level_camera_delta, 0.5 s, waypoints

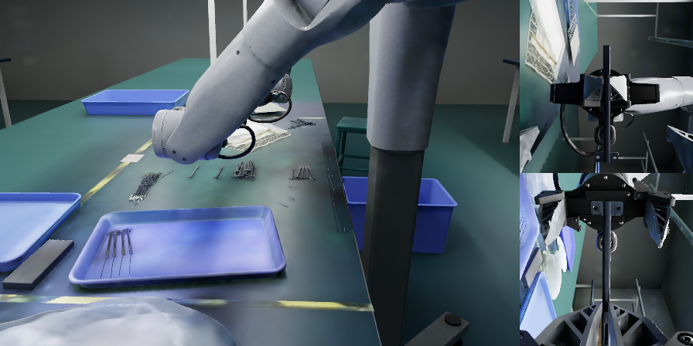R -90 184 985, -48 -4 -87, 2 -100 3, 3. L -71 184 923, 15 3 99, 1 -100 3, 83. Camera 398, 0 34 94, 100 1 0

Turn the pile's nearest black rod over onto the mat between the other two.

R501500500500500500497 L500499506500500500459
